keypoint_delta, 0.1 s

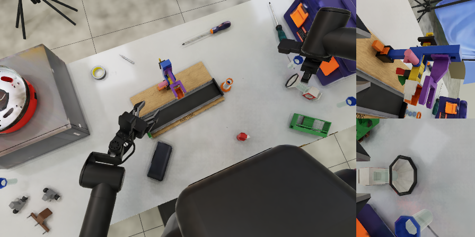R 531 784 326, 34 92 -22, 53 0 85, 46. L -108 765 187, 47 41 78, 86 -1 -51, 59. Camera 893, 0 98 19, 100 0 0

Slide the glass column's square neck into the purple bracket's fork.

R505515495497500496501500503 L500500500504500498496500502
